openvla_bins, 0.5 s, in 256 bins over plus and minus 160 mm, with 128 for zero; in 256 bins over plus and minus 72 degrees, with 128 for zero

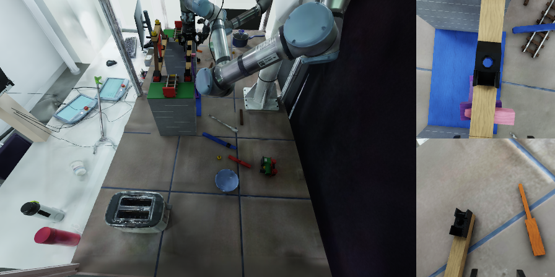R -72 -924 1716, -43 52 74, 56 -50 67, 44. L -110 -561 1126, -1 57 82, 99 -9 7, 71. Camera 1019, 1 -57 -82

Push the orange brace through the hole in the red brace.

138 118 151 139 129 116 128 128 128 128 128 128 128 209
